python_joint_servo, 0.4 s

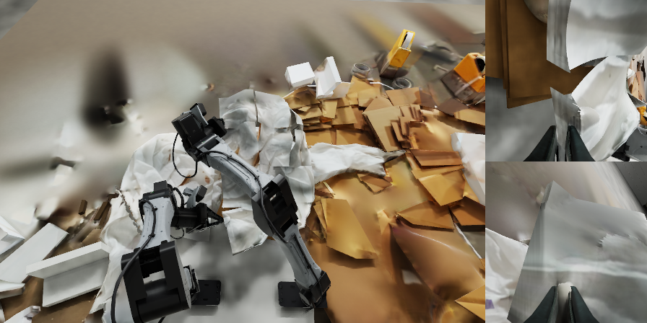R joints 45 133 123 -31 59 -15, 507 113 251, 88 -33 -33, 3 -68 74, 9. L joints 18 75 41 -66 56 18, 192 103 146, 16 -82 -54, 1 -55 84, 9. Camera -93 41 916, 55 -1 -83, 2 -100 2
right.servo_j([0.784, 2.313, 2.152, -0.544, 1.030, -0.264])
right.gripper.move(0.009)
left.servo_j([0.311, 1.304, 0.711, -1.157, 0.985, 0.306])
left.gripper.move(0.009)

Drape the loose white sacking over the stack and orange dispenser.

right.servo_j([0.785, 2.336, 2.169, -0.559, 1.045, -0.251])
right.gripper.move(0.000)
left.servo_j([0.315, 1.303, 0.710, -1.138, 0.941, 0.301])
left.gripper.move(0.000)
